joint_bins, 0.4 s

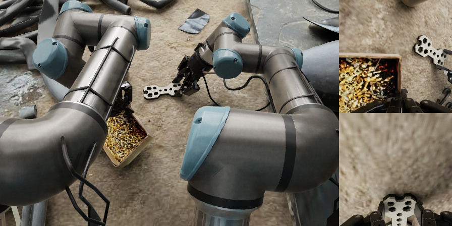R joints 83 -38 66 -107 -59 -109, 769 -6 16, -9 54 -84, -99 -16 1, 50. L joints 84 -44 62 -298 114 -45, 622 136 103, 12 -43 -89, 56 -71 42, 4. Camera 151 -4 860, 52 2 -85, 2 -100 -1

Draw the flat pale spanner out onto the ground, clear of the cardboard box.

126 132 120 131 128 128 28 128 128 128 128 128 128 0
